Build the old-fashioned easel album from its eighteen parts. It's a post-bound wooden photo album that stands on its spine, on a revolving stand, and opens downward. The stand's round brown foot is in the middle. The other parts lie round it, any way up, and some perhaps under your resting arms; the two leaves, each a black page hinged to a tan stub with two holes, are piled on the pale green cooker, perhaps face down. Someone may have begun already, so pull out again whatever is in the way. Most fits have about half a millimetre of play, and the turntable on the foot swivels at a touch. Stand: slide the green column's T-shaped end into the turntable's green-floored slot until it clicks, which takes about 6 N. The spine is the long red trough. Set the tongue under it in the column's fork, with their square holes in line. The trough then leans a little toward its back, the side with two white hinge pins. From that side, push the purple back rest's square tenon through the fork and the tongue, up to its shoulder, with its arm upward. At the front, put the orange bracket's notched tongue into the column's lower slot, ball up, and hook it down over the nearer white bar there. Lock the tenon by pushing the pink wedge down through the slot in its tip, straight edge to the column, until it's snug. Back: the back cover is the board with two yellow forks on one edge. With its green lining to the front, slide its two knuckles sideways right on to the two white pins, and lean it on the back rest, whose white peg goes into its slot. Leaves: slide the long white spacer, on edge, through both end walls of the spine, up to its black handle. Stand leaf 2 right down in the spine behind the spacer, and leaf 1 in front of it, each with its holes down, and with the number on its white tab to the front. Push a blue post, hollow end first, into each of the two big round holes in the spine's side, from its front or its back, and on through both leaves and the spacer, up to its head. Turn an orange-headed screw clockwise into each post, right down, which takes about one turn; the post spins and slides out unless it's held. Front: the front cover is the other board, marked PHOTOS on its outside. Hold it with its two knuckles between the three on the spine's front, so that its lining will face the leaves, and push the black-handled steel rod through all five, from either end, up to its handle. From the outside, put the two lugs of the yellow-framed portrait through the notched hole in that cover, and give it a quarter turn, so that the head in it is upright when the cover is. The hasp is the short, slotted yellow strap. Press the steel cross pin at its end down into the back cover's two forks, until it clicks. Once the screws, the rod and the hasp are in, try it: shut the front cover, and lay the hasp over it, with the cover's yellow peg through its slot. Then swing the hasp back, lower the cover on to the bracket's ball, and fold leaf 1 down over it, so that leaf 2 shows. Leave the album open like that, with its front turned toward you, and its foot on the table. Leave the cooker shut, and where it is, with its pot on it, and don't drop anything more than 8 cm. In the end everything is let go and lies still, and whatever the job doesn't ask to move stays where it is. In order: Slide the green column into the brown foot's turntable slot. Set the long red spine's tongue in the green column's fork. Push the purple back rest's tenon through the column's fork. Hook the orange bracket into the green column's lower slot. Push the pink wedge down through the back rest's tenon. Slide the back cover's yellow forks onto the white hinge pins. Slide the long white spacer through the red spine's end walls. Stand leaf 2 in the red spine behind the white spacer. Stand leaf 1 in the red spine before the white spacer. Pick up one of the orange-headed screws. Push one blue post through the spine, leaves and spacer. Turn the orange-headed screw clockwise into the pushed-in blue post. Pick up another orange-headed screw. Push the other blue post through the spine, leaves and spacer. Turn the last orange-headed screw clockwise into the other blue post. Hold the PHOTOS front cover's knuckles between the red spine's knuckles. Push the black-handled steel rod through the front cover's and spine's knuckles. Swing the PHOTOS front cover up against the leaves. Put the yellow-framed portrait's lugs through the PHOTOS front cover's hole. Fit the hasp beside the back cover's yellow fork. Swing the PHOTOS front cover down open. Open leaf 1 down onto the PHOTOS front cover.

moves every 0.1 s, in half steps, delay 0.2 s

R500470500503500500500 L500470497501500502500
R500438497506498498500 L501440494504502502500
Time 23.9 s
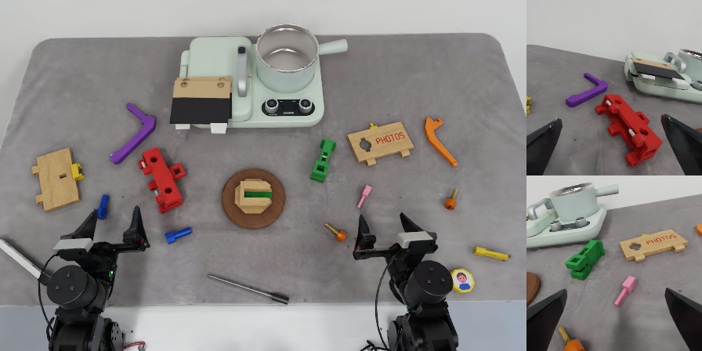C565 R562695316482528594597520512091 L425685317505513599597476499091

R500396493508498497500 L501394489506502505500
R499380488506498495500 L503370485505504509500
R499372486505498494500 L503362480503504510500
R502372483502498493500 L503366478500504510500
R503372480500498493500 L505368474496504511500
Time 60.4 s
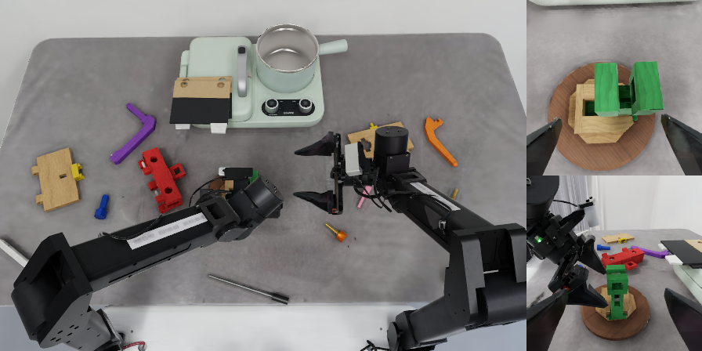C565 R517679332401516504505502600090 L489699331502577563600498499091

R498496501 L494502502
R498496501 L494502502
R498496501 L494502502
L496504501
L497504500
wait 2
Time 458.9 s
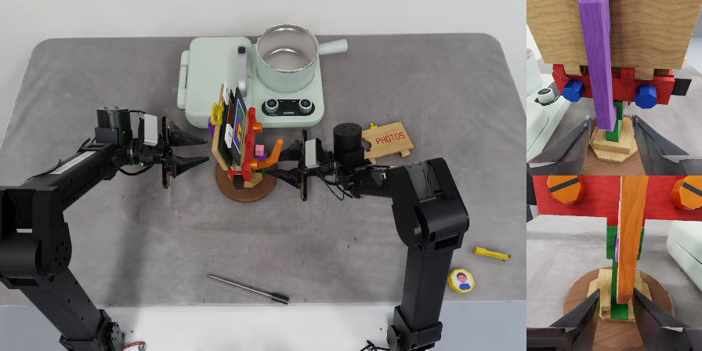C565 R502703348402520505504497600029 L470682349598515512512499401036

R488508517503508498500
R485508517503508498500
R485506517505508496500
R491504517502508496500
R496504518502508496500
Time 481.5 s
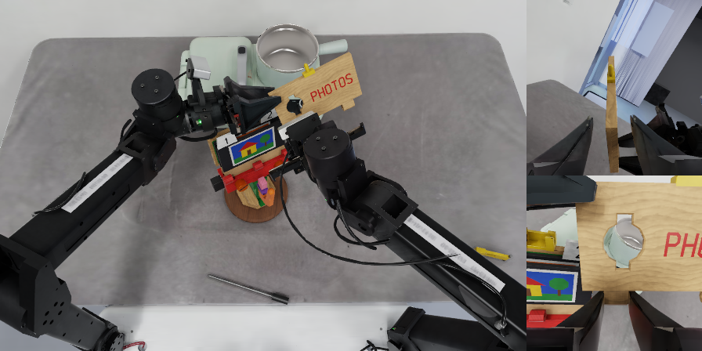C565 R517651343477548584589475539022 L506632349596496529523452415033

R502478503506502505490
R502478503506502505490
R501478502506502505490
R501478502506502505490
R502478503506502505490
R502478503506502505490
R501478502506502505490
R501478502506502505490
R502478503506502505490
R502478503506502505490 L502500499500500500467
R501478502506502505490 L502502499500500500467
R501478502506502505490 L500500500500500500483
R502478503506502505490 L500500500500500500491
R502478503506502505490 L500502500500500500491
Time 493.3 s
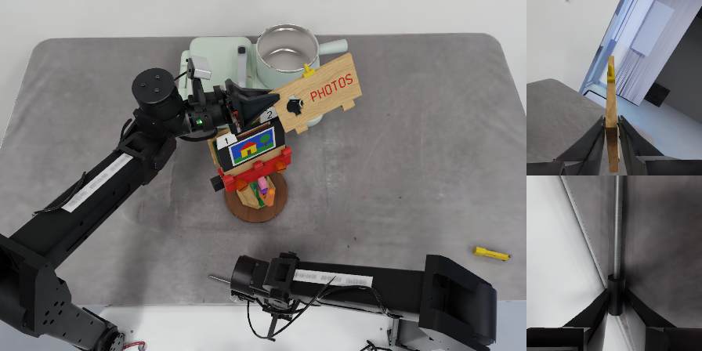C565 R512717274505600498530500595015 L506632349596496528523452416010

R520506497498498491490
R519506495498498491490
R521506494498500491490
R521506494498500491490
R519506495498500491490
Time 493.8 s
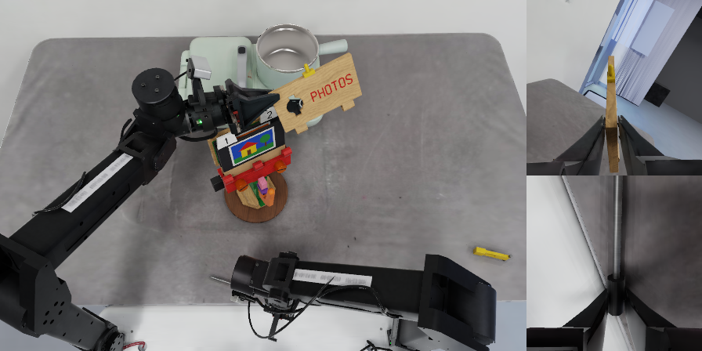C565 R512717274505600498529500596015 L506632349596496528523452416010

R520506497498500491490
R520506497498500491490
R519506495498500491490
R519506495498500491490
R519506495498500491490
R520506497498500491490
R520480497498500491490 L486490505505498506491
R519454495498500491490 L471482512507496512491
R491426522503496513490 L443468511513494523491
R459410552505494536490 L425460504518492529491
R453402577510490545490 L409458487521494534491
R458400583514486547490 L401460473524496537491
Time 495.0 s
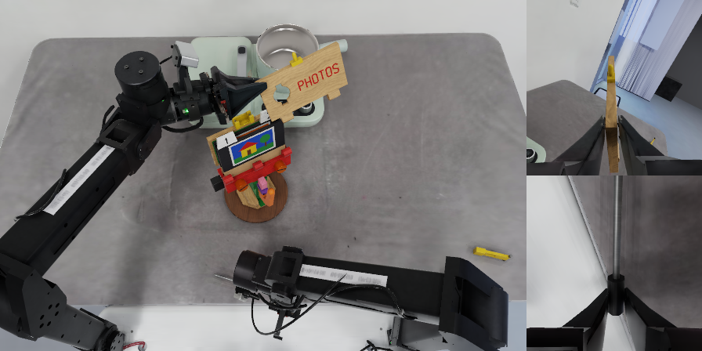C565 R513706278501600500529500596015 L496625352594505534533463413010

R473398589518484547490 L398470452521500537491
R481396593523482546490 L401476437521502537491
R494398598529480541490 L407490422517506535491
R506400599534478537490 L413500413513508533491
R520408601540478532490 L427512412504510528491
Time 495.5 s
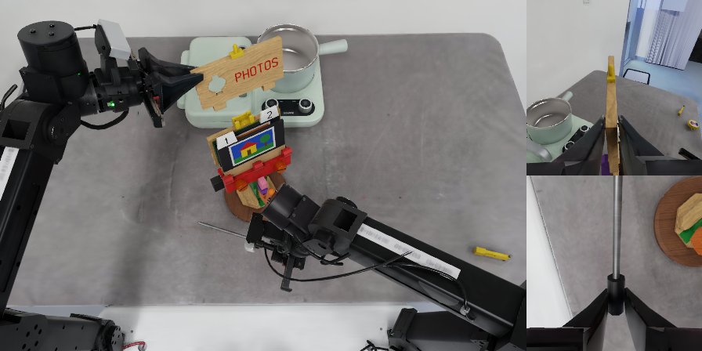C565 R510685300469594512521494598015 L471614343588523542544492411010

R526412603545478529490 L441518414500512523491
R536420606550478522490 L460522428494512515491
R541426610555478519490 L471522436492512509491
R548438612557480512490 L484516449492510503491
R551448612562482508490 L491510459492510499491
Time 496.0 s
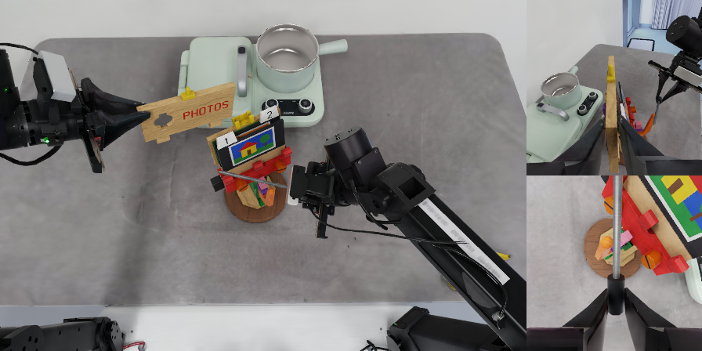C565 R521670325452581535513467594015 L456618328583539539541503409010

R558466609561482501490 L499500473495508496491
R563476608562484495490 L505498481495506494491
R568488604564486488490 L507496487495504494491
R570496600566488484490 L509494488495504494491
R569504586565490480490 L507496490495504494491
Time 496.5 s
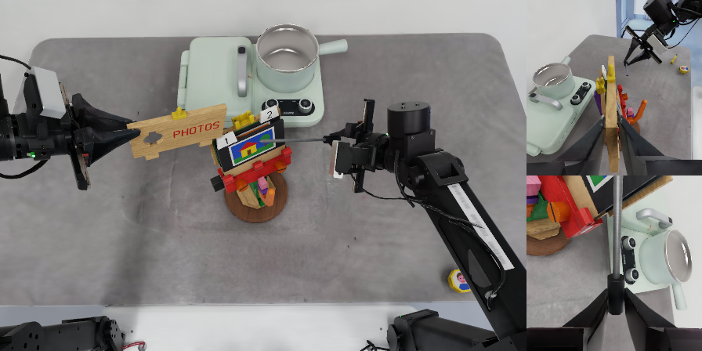C565 R540669350451562561504432573015 L454619324583542536539502408010

R566508576564492478490 L507496490495504494491
R551504557555492480490 L509496488497504492491
R541500544548494481490 L507496487498504494491
R524492527540496487490 L509496488498504494491
R512490519533496490490 L507496490495504494491
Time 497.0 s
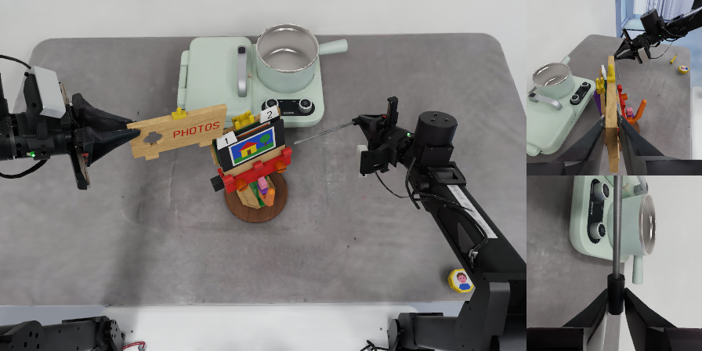C565 R556678366459544580488410543015 L454619324583542536539502408010

R504480512522496496490 L507496490495504494491
R499476508514496499490 L507496490495504494491
R494478505508496501490 L507496490497502492491
R494482502507496502490 L507496490497502492491
R494482502507496502490 L507496490495504494491
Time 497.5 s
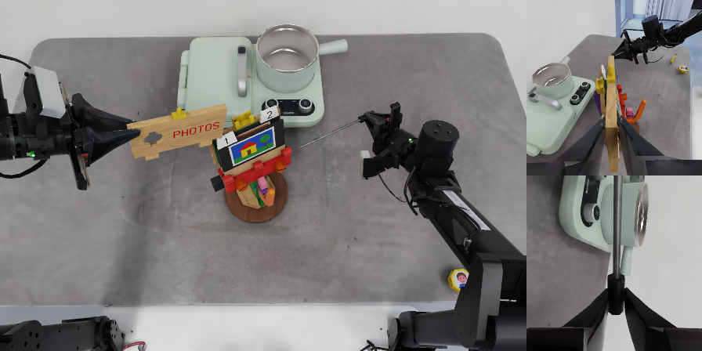C565 R559679368461537584484407533015 L454619324583542536539502408010

R492482503507496502490 L507496490495504494491
R495482504507496502490 L507496490495504494491
R495482504507496502490 L509494488497504492491
R495482504508496501490 L509496488497504492491
R494482502508496501490 L507496490495504494491
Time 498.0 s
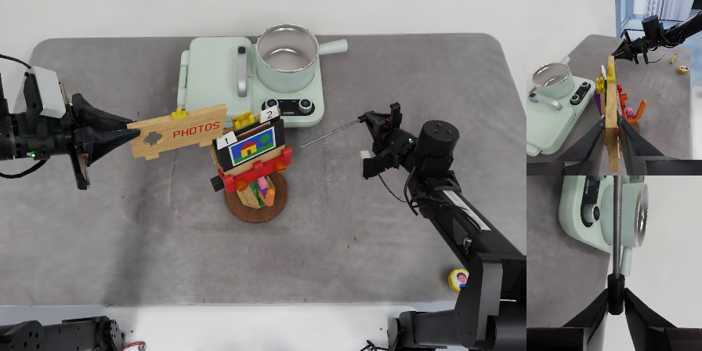C565 R559679368460537584484407533015 L454619324583542536539502408010

R494480502507496502490 L507496490495502494491
R494482502507496502490 L507496490495502494491
R494482502506498501490 L507496490495502494491
R495482504506498501490 L507498490496504495491
R496482505507498502490 L507498490496504495491
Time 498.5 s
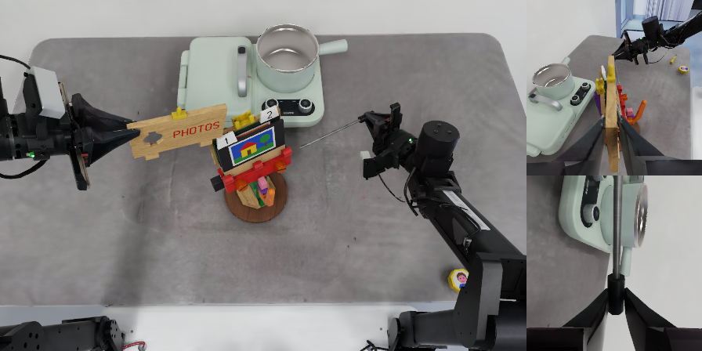C565 R559679368460537584484407533015 L454619324583542536539502408010

R496480505507498502490 L507498490495504494491
R495480504507498502490 L507496490495502494491
R495480504507498502490 L507496490495502494491
R495480504507498502490 L507496490496504495491
R495480504507498502490 L507498490496504495491
R495480504507498502490 L507498490495504494491
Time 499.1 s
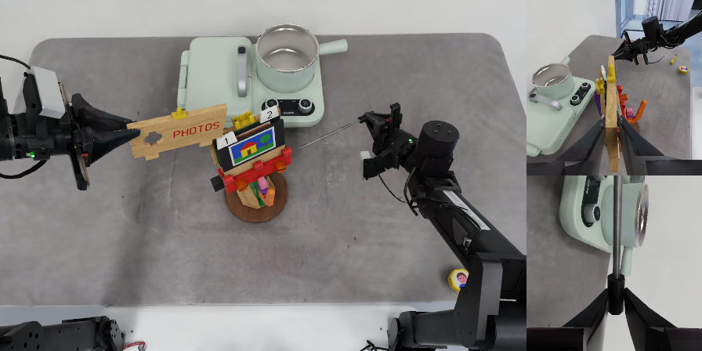C565 R559679368460537584484407533015 L454619324583542536539502408010

R495480504507498502490 L507498490495502494491
R495482504506498501490 L507498490495502494491
R497486502 L507496490495504494491
R498492501 L507498490496504495491
R497494500 L507498490495504494491
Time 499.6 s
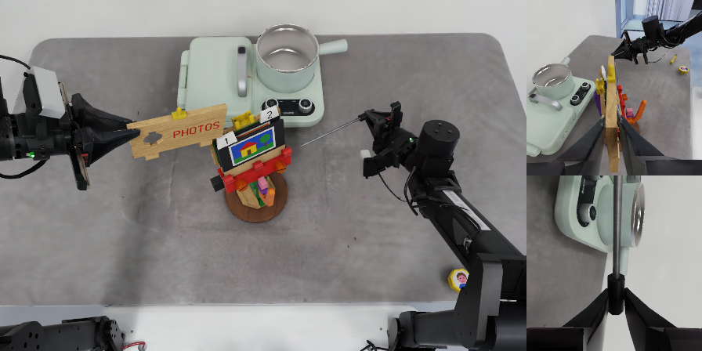C565 R559678369460535585484406531015 L454619324584542536539502408010

R498494501 L507496490498502494491
R498496501 L507498490495502494491
R490492497504496502490 L507496490495504494491
R484486495505494504490 L507498490495504494491
R478484494505492504490 L507498490495504494491
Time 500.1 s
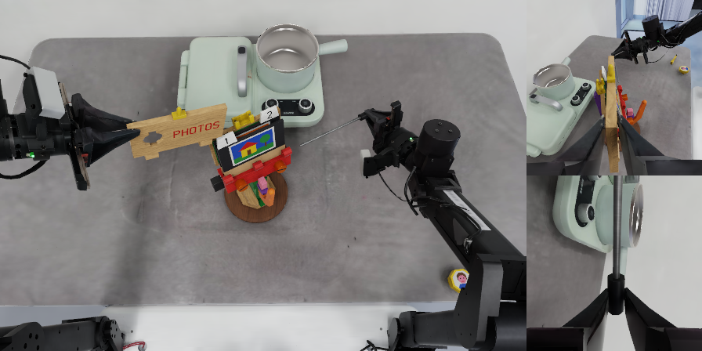C565 R558677369460534585484406530015 L454619324583542536539502408010

R478486494504492502490 L507496490495502494491
R486492495501494502490 L507496490495502494491
R495494496 L507496490495504494491
L507498490496504495491
L507498490496504495491
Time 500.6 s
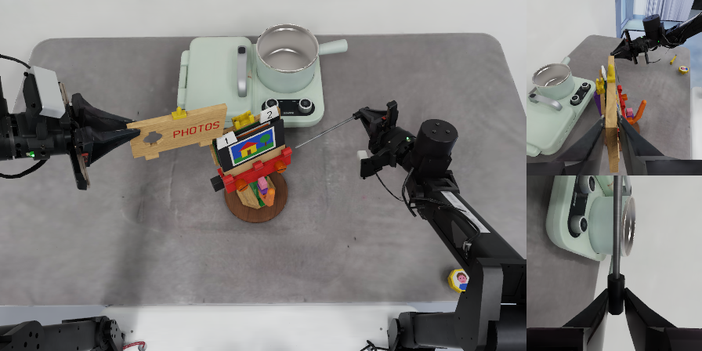C565 R555675368455532584484405527015 L454619324584542536539502408010

L507496490497502492491
L506496488495502494491
L507496490495504494491
L507498490495504494491
L507498490495504494491
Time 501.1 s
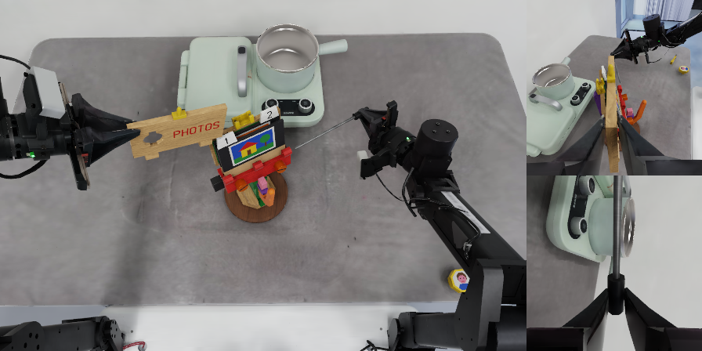C565 R555675367455531584484405527015 L454619324584542536539502408010

L509496488498502494491
L507496487497502492491
L507496490495504494491
L507498492495504494491
L507498490495504494491
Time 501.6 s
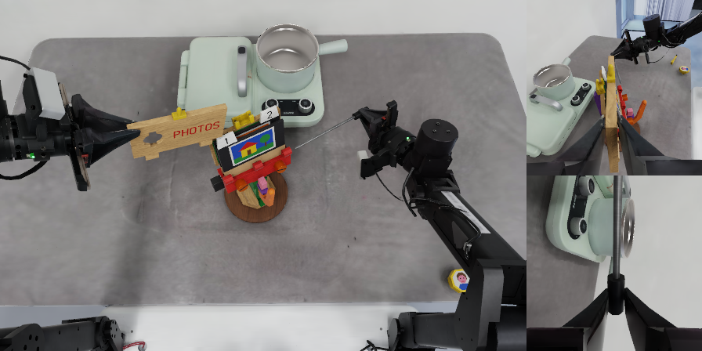C565 R554675367455531583484405527015 L455619324583541536539502408010

L506496488496504495491
L507496490495504494491
L507496490495502494491
L507496490495502494491
L507496490495502494491
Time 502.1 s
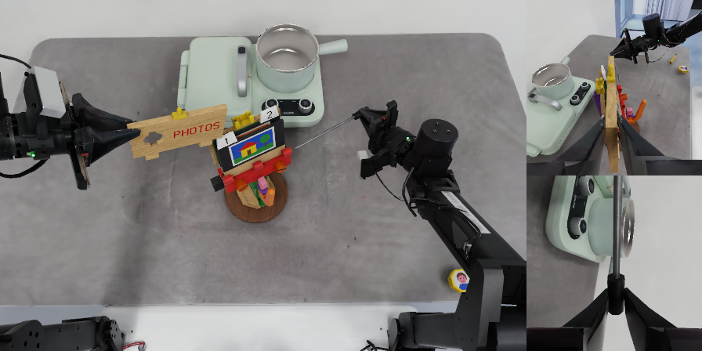C565 R554675367455531583484405527015 L454619324584542536538502408010

L507498490495502494491
L507498490496504495491
L507498490496504495491
L507498490495504494491
L507498490495502494491
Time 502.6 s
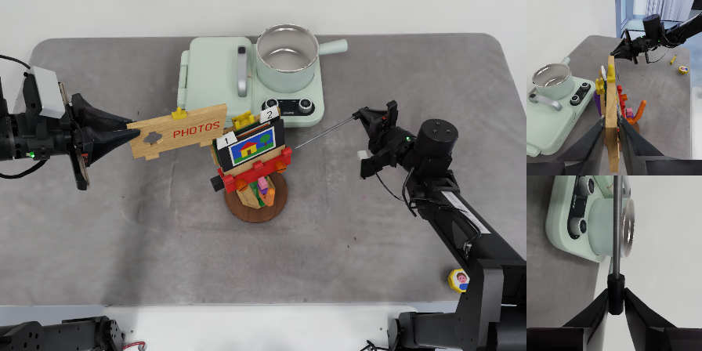C565 R554675367455531583484405527015 L454619324584542536539502408010

L507498490495502494491
R500506500 L507496490495504494491
R502510499497502500490 L507498490496504495491
R502514499 L507498490495504494491
R503518498 L507496490495502494491
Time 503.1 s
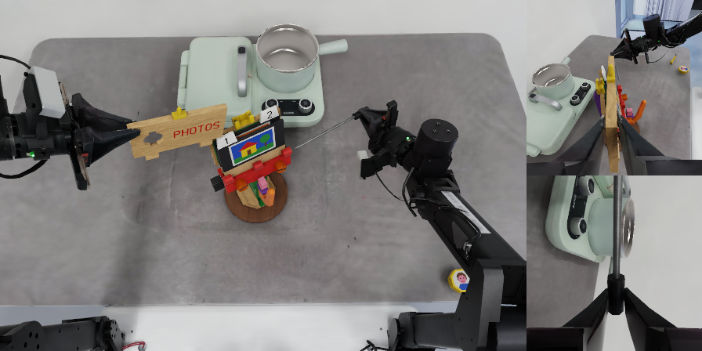C565 R554674367455531584484405527015 L454619324584542536539502408010

R504514499 L507496490495502494491
R504508502 L507498490496502495491
R504506502 L507498490496504495491
R503506500 L507498490496504495491
R503506500 L507498490495504494491
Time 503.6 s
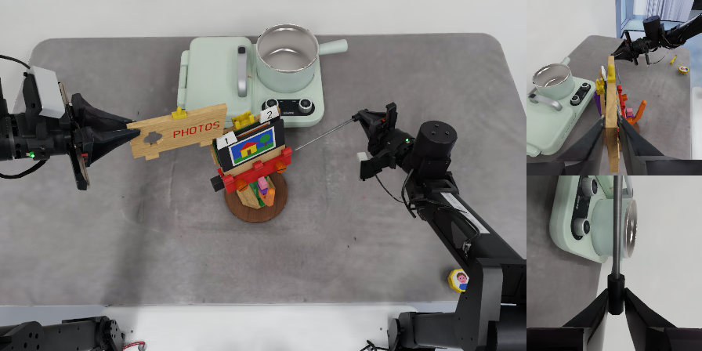C565 R554676367455532583484405528015 L455619324584542536539502408010

R503506500 L507498490495502494491
R503506500 L507498490495502494491
R503506500 L507498490496502495491
R503506500 L505498491496504495491
R501504502 L505498491495504494491
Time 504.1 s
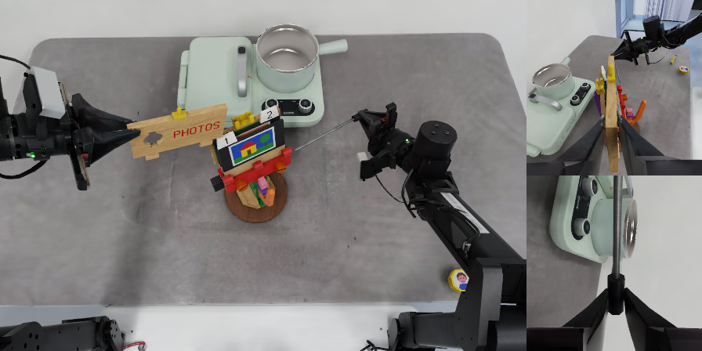C565 R555676367455532583484405528015 L455619324584541536539502408010

L507498490495502494491
L507496490495502494491
L507496490495504494491
L507498490495504494491
L507498490495504494491
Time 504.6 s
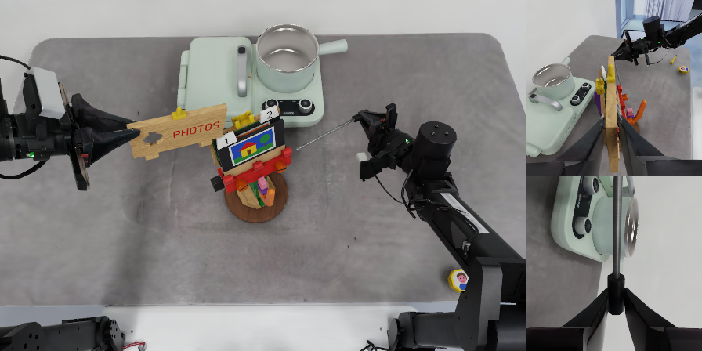C565 R555676367456532584484405528015 L454619324584542536539502408010

L507496490496504495491
L507496490496504495491
L506496488497502492491
L507498487495502494491
L507496490495502494491
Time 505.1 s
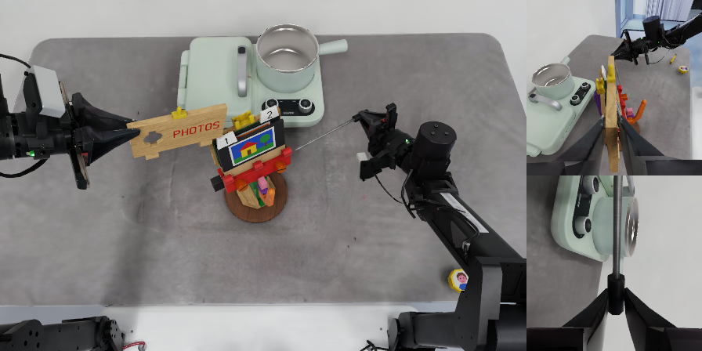C565 R555677367456532584484405528015 L454619324584542536539502408010

L508496491495504494491
L508496491496504495491
L507496490495504494491
L506498488495502494491
L507498490495502494491
